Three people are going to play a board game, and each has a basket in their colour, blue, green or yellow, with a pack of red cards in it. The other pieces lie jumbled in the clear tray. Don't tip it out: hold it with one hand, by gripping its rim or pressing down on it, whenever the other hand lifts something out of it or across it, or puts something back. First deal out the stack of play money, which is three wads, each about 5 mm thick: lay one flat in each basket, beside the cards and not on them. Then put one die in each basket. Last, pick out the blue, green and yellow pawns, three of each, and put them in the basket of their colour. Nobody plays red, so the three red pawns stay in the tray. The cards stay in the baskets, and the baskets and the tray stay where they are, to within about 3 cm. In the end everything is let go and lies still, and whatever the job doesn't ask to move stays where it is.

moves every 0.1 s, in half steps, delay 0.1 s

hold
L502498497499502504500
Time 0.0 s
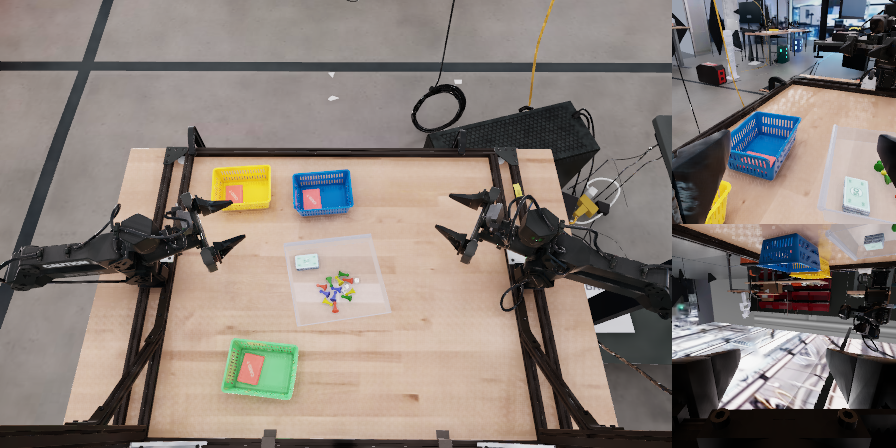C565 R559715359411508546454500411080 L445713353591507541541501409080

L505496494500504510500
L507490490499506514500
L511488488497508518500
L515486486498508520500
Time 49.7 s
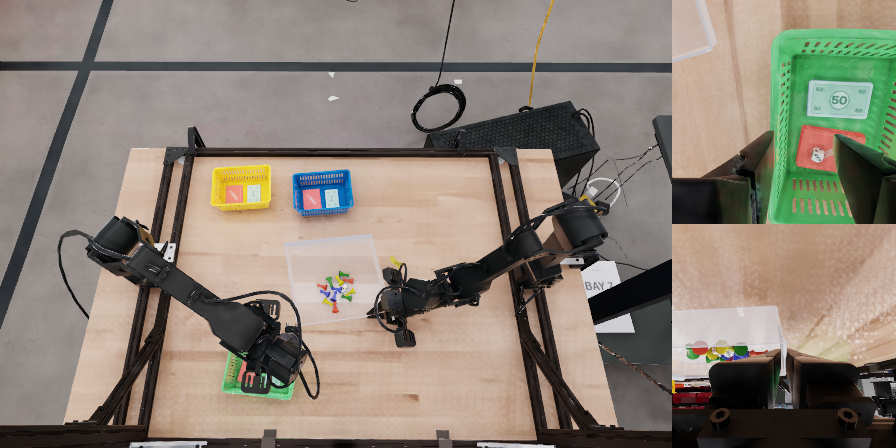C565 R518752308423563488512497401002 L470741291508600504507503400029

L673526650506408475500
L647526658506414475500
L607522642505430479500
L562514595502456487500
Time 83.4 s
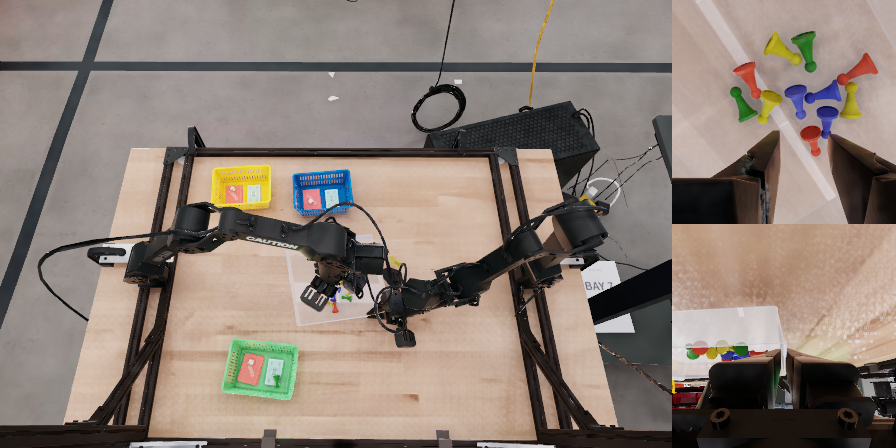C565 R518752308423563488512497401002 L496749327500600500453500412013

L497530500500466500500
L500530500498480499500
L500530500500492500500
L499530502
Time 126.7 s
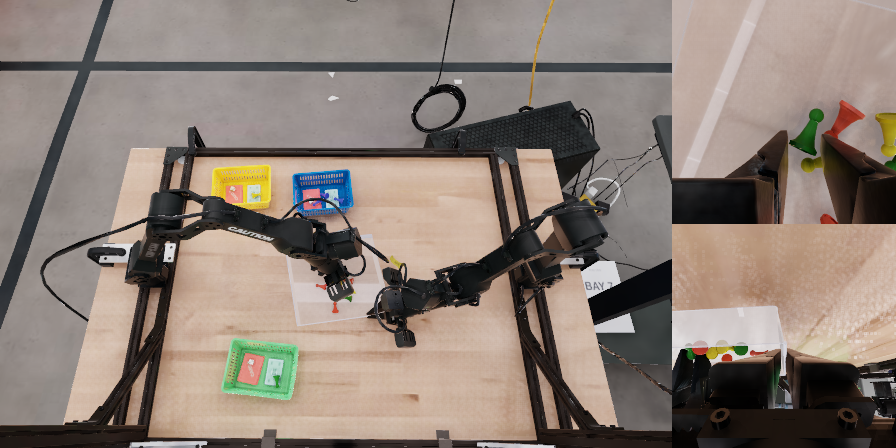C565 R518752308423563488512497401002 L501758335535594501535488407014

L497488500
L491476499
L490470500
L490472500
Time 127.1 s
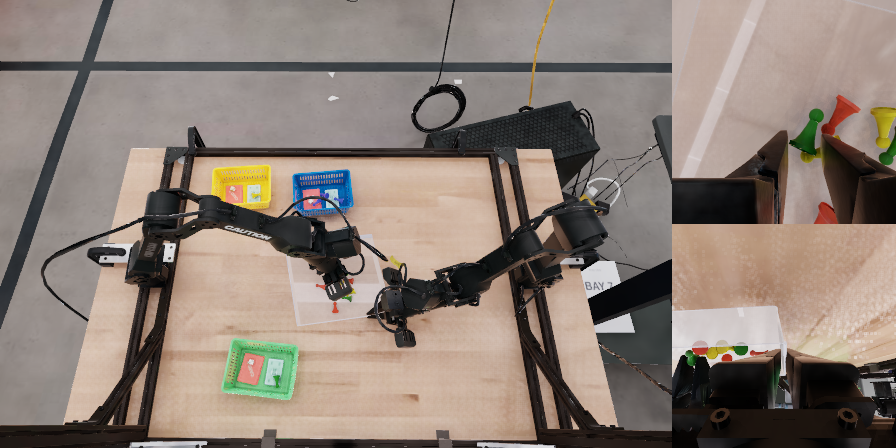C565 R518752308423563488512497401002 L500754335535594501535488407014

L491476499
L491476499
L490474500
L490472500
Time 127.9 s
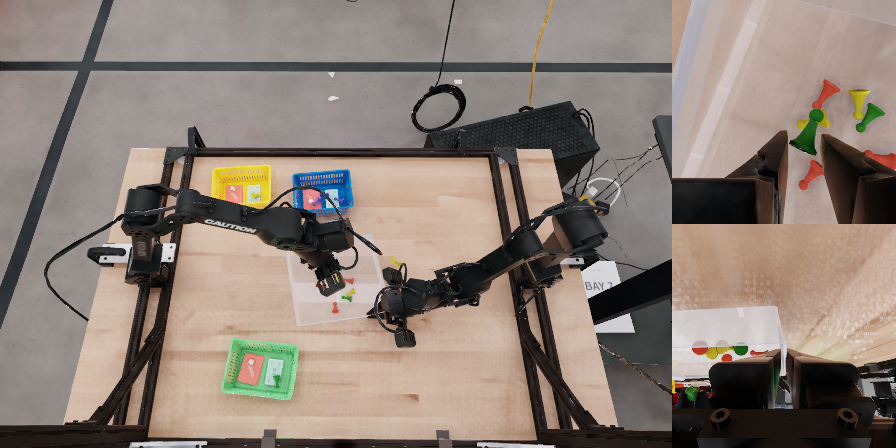C565 R518752308423563488512497401002 L496745335535594501535488407014

hold
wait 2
L498500489500504503490
L488496455503520507490
L472492408506540512490
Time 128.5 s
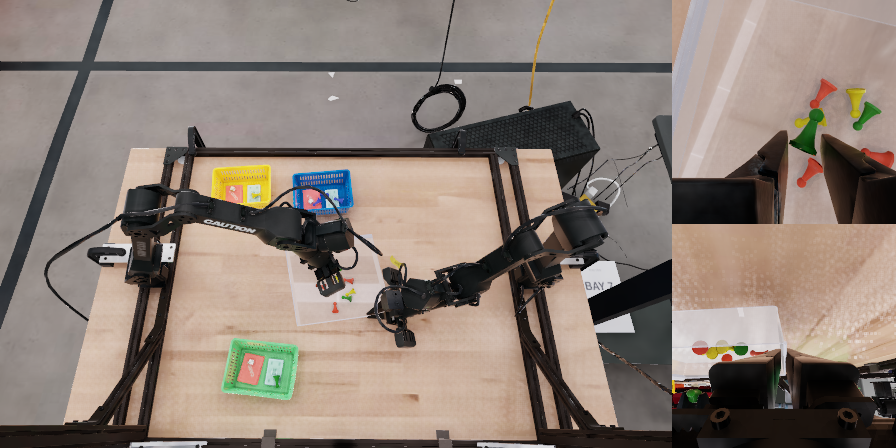C565 R518752308423563488512497401002 L496745332533594500531489406014

L452488372510558517490
L430482351512570518490
L409478343514580522490
L391476350515584523490
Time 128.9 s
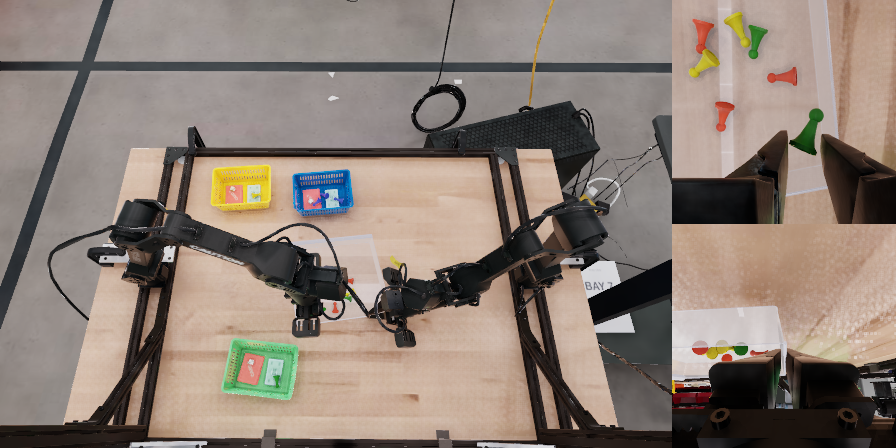C565 R518752308423563488512497401002 L483741304519598494485497401014

L383472366515584521490
L382474387514578518490
L393474415512568514490
L415478443509552511490
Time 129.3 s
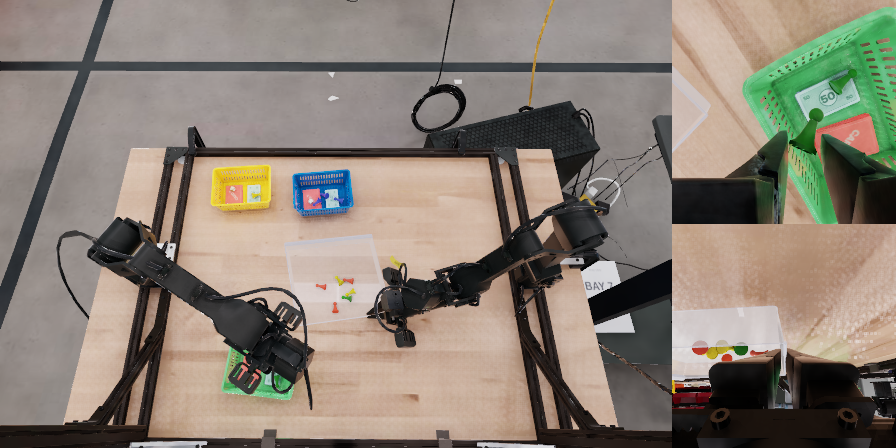C565 R518752308423563488512497401002 L460735281503600498436500423014

L447486467507532507490
L479494488503512502490
L497500498
hold
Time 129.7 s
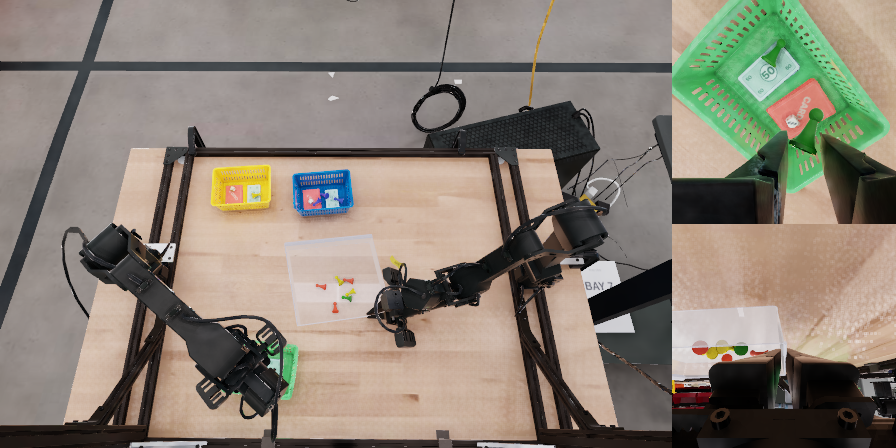C565 R518752308423563488512497401002 L454734277500600500426500433014

hold
hold
L499512502
L500524500
L500530500
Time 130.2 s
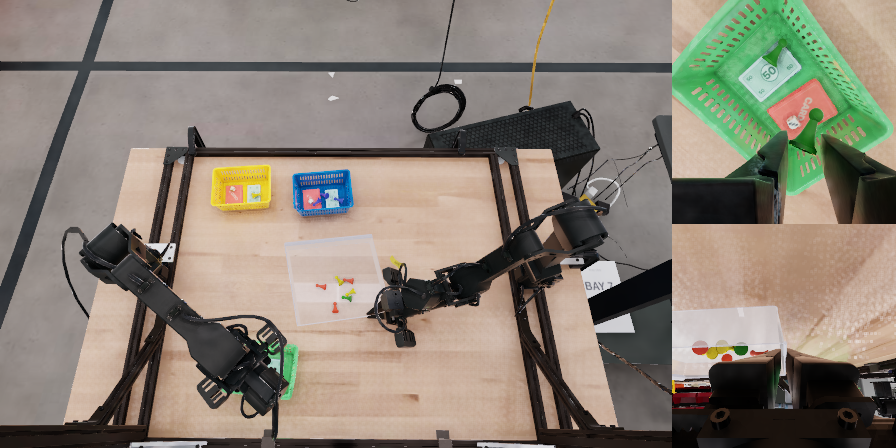C565 R518752308423563488512497401002 L454736277500600500426500433014

L501530498
L500530500
L500528500
L500528500
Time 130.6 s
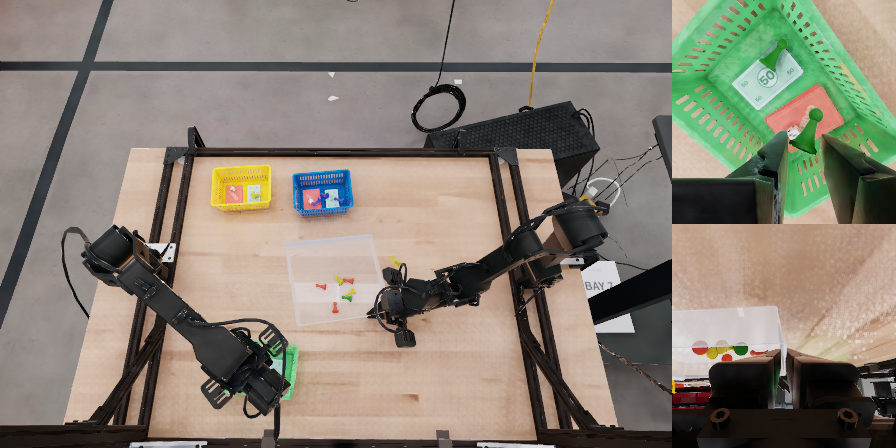C565 R518752308423563488512497401002 L454741277500600500426500433014

L500528500
L500530500
L500530500
L500530500
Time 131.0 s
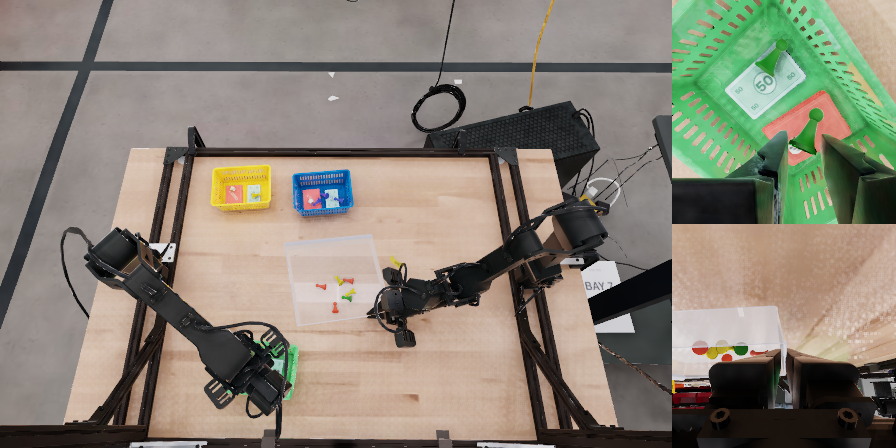C565 R518752308423563488512497401002 L454747277500600500426500433014

L500530500
L500526500
L500520500
L498516499
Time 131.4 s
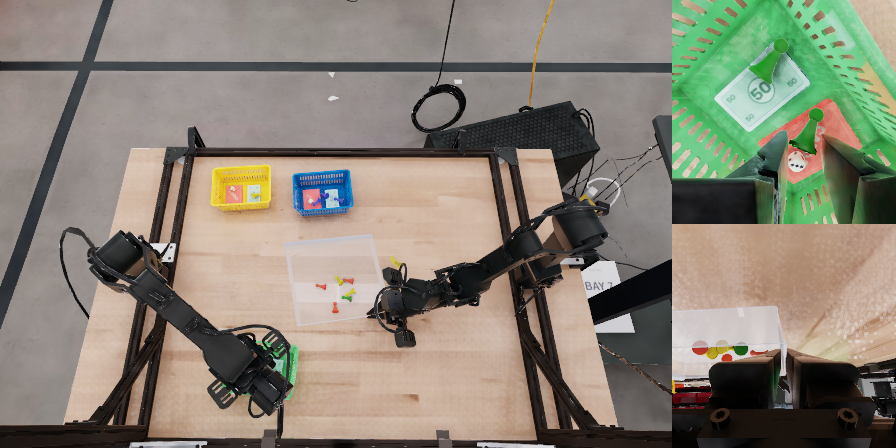C565 R518752308423563488512497401002 L454752277500600500426500433014

L500508497500500500514
L500502500500500500507
L500502500500500500505
hold
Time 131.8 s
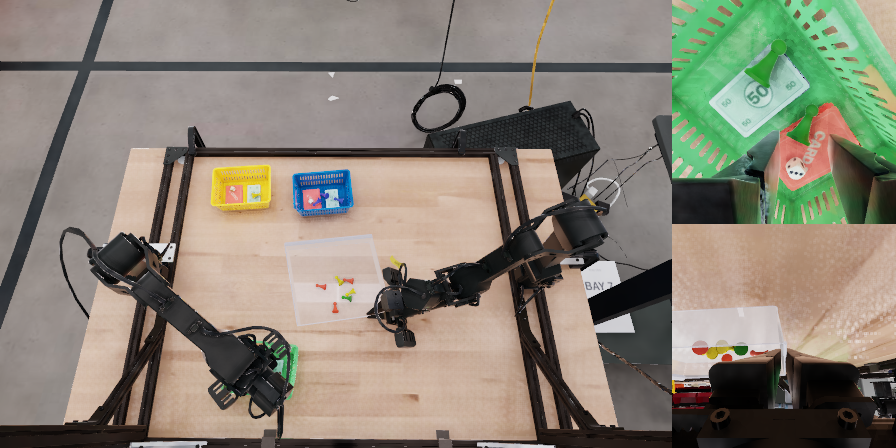C565 R518752308423563488512497401002 L454753277500600500426500433022

hold
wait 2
L499488502
L500476500
L498468499
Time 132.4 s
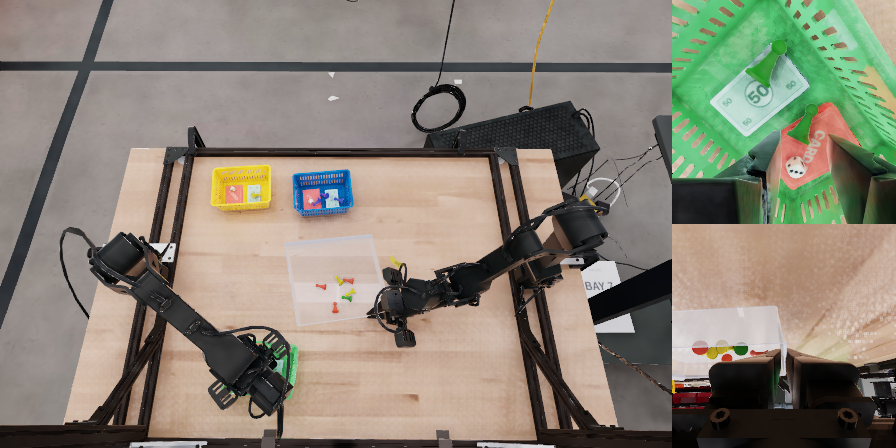C565 R518752308423563488512497401002 L454751277500600500426500433022

L501470498
L500470500500500500508
L500470500500500500508
L500468500500500500505
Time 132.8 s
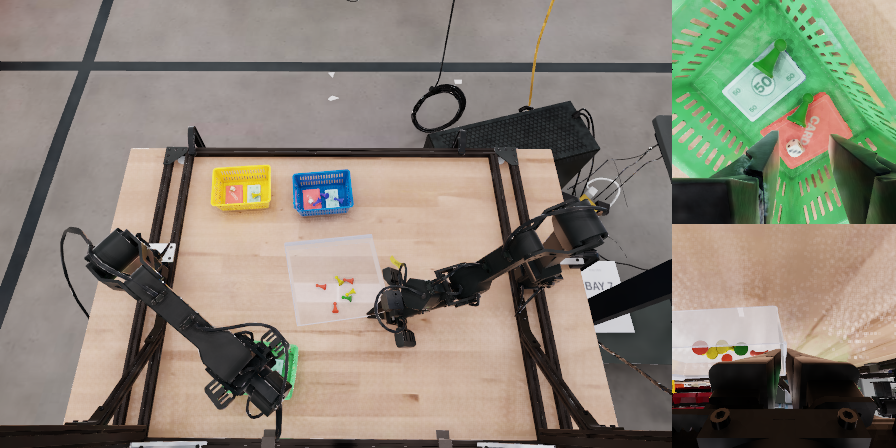C565 R518752308423563488512497401002 L454745277500600500426500433028

L500470500
L500470500
L501476498
L501488498
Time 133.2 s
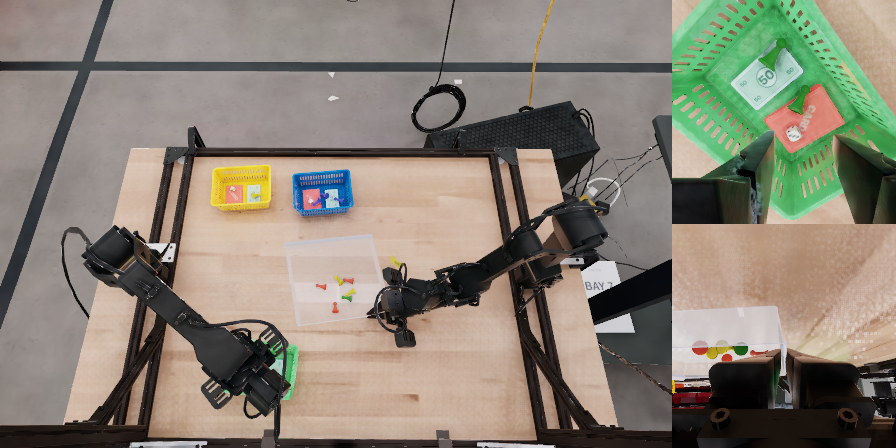C565 R518752308423563488512497401002 L454740277500600501426500433028

hold
hold
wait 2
L513500507
L549504528500498500500
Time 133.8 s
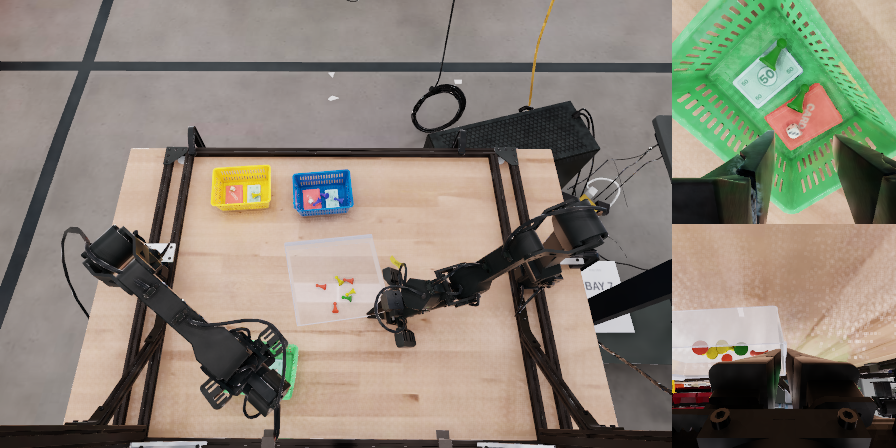C565 R518752308423563488512497401002 L454739277500600500426500432028

L595508559500494500500
L630512594500492500500
L645518630500490500500
L642522662501488498500
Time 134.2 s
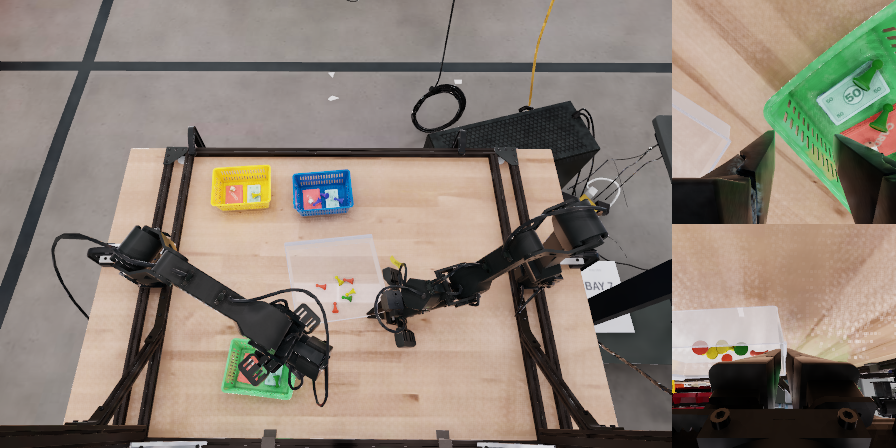C565 R518752308423563488512497401002 L478742294500600500430500428028

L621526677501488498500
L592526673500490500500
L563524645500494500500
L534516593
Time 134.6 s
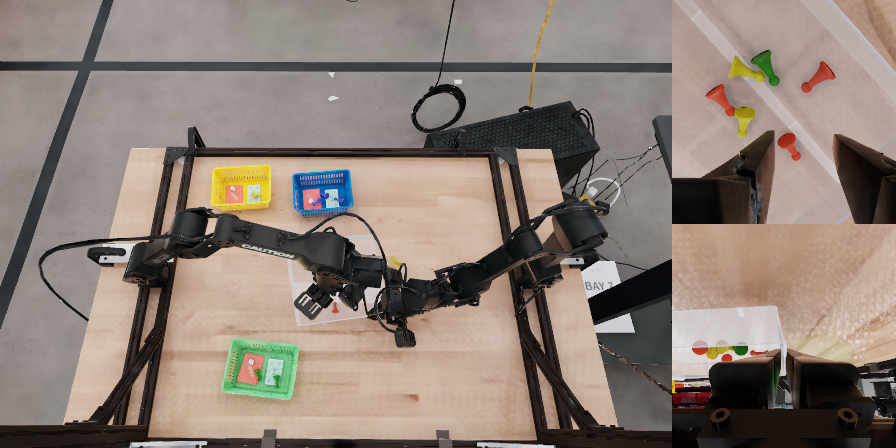C565 R518752308423563488512497401002 L497747328500600500435500424028

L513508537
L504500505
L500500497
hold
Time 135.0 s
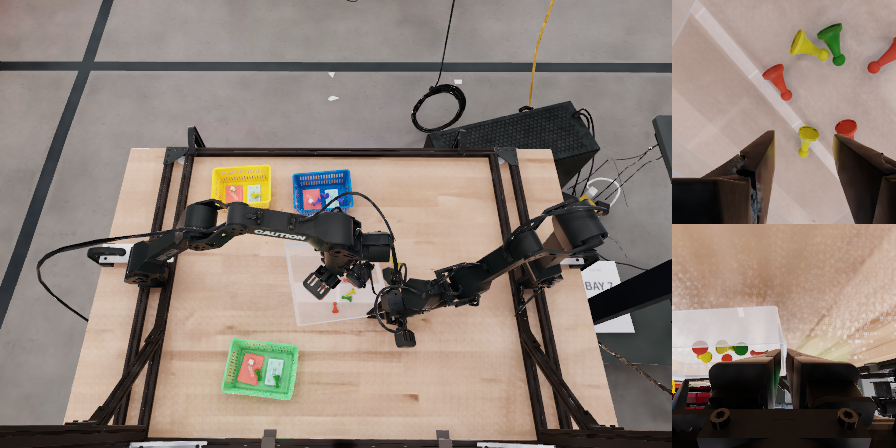C565 R518752308423563488512497401002 L499748332500600500435500424028

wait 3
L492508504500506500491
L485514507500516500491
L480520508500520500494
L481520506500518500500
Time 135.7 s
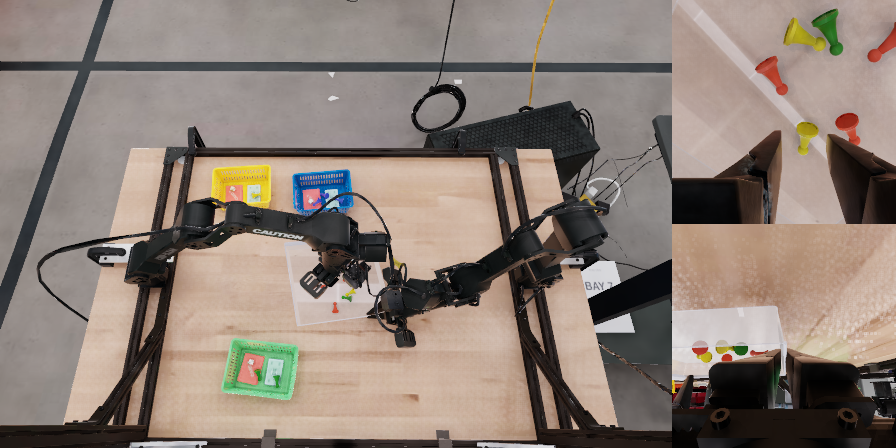C565 R518752308423563488512497401002 L496750333500600500429500430021

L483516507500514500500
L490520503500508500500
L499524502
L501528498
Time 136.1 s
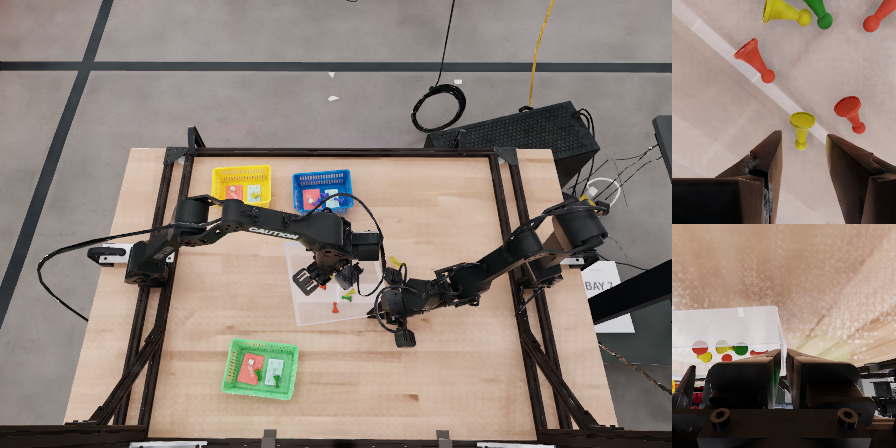C565 R518752308423563488512497401002 L494754334500600500425500434020

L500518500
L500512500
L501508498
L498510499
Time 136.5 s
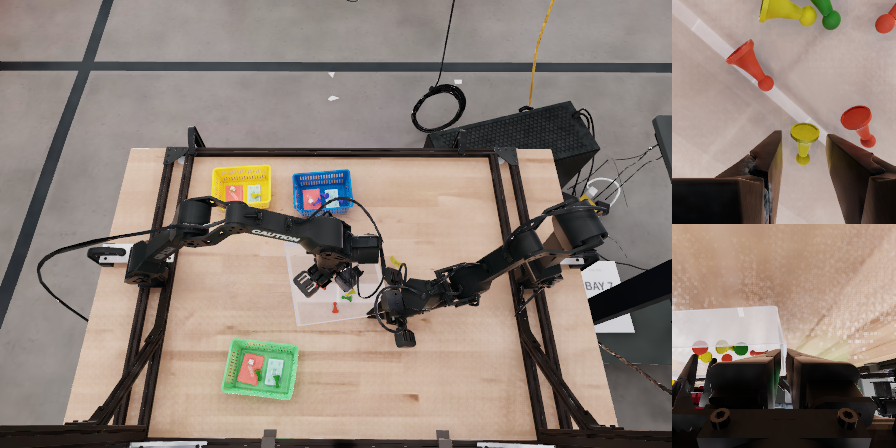C565 R518752308423563488512497401002 L494758334500600500425500434020

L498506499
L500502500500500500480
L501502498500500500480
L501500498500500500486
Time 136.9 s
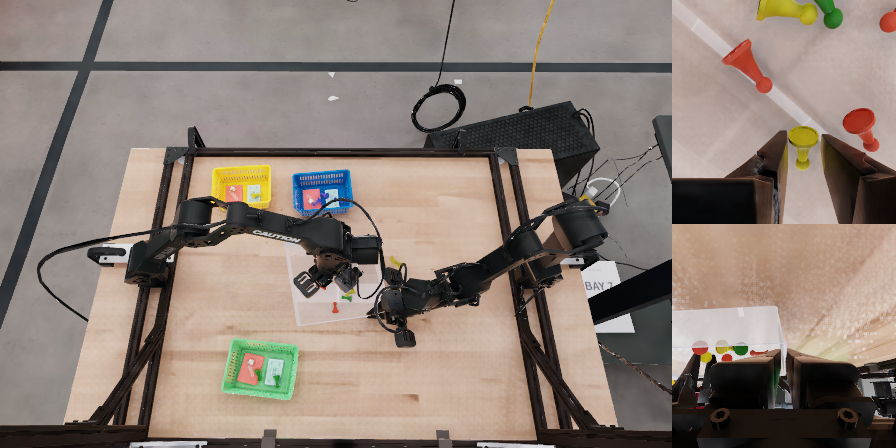C565 R518752308423563488512497401002 L494758334500600500425500434015

L500500500500500500486
L500500500500500500486
L500490500
L499478502
L500468500
L498468499
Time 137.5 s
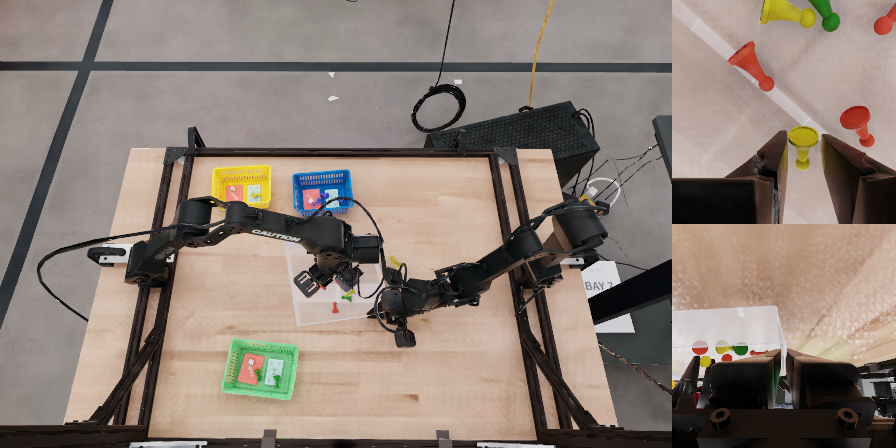C565 R518752308423563488512497401002 L494755334499600500425499434015

L502468501
L502468501
L500470500
L500480500
